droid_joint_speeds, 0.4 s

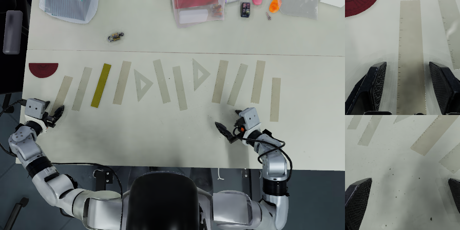R joints 8 -44 -22 -28 44 54 39, 232 -202 46, 60 52 -61, 46 -85 -27, 84. L joints -15 54 24 40 -11 16 -59, 290 379 12, 72 -25 -65, -32 -95 1, 48. Camera 135 -2 857, 14 -2 -99, -2 -100 2

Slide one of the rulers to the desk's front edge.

[0.00, 0.00, 0.00, 0.00, 0.00, 0.00, 0.00, 0.00, -0.04, 0.00, -0.02, 0.10, 0.02, -0.09, -0.02, 0.69]
